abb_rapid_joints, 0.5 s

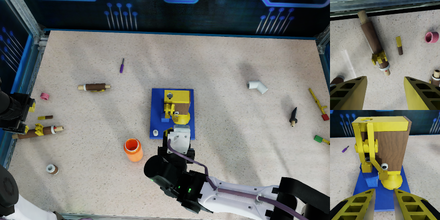R joints 66 106 51 16 61 35, 300 6 111, 95 0 -31, -1 -100 -1, 22. L joints 27 102 83 -64 4 -57, 323 455 114, 12 0 -99, 99 -11 12, 48. Camera 34 34 826, 43 1 -90, 4 -100 1
T_ROB_R: MoveAbsJ [66.1,105.8,51.4,16.3,60.9,35.2], vmax, fine, tool0;
T_ROB_R: g_MoveTo 22.0;
T_ROB_L: MoveAbsJ [27.0,102.3,82.7,-63.6,3.9,-57.5], vmax, fine, tool0;
T_ROB_L: g_MoveTo 47.7;

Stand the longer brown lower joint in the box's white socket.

T_ROB_R: g_MoveTo 21.5;
T_ROB_L: MoveAbsJ [32.2,110.6,86.7,-65.5,2.1,-70.8], vmax, fine, tool0;
T_ROB_L: g_MoveTo 47.6;
